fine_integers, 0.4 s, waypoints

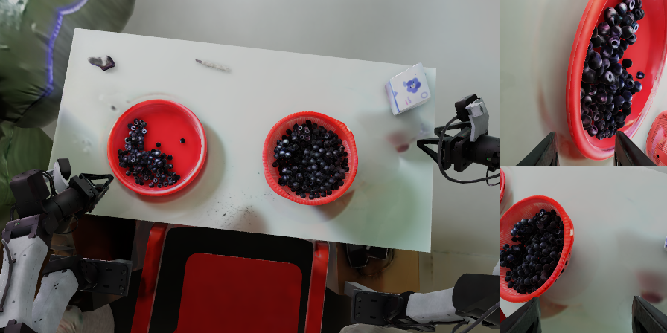R 391 -371 235, 33 65 -69, 60 -70 -38, 62. L 233 363 70, 57 -46 -68, 52 -45 73, 38. Camera 143 -10 1060, 17 2 -98, 11 -99 0
39068,-37060,23455,-23539,-6769,-7190,6180,23313,36301,6987,21471,9943,4492,3803

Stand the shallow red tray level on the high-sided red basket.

40178,-37968,23520,-22785,-7087,-7465,6120,23111,35931,5558,21460,10017,4410,3809
